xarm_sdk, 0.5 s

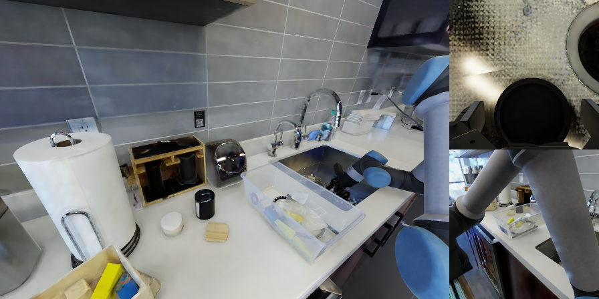R 474 -411 24, 38 22 -90, 50 -87 0, 85. Camera 232 462 636, 73 -52 -45, -58 -82 2
arm.set_servo_cartesian([473.8, -411.0, 24.4, -179.9, -25.9, 29.9])
arm.set_gripper_position(846)

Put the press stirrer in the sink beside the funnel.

arm.set_servo_cartesian([462.8, -411.3, 84.8, -179.7, -24.9, 28.0])
arm.set_gripper_position(845)
